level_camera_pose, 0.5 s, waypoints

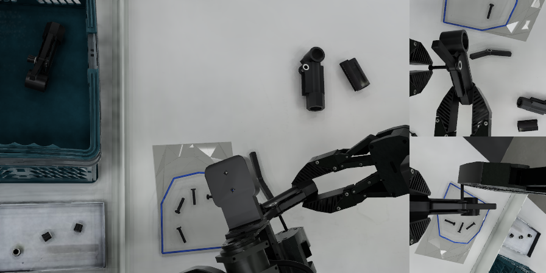R 333 727 146, -61 77 -18, -49 -19 85, 30. L 299 718 72, 48 83 29, 78 -55 28, 7. Camera 846, 23 93 28, 97 -24 0
R583682287439577482451481585030 L575679268548583529578445528007

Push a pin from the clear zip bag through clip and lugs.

R583682287439577482451481585000 L574680268548583529578445528000
